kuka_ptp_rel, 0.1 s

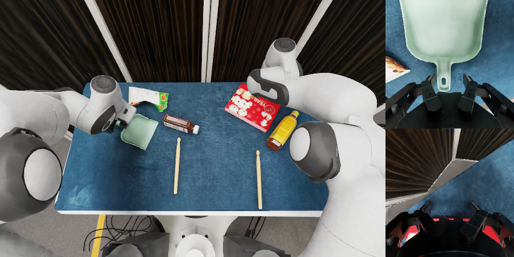R joints -13 54 11 -81 -21 141 -4, 754 -307 12, 14 -8 -99, -53 -85 0, 85. L joints 17 23 -7 -129 38 153 41, 539 362 45, 6 25 -97, -95 32 3, 62. Camera 167 -2 874, 39 3 -92, 3 -100 -2

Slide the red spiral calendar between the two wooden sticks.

R: GRIP(84.9)
L: PTP_REL {A1 0.05, A2 -0.03, A3 -0.08, A4 0.03, A5 -0.17, A6 -0.08, A7 0.17}
L: GRIP(62.0)
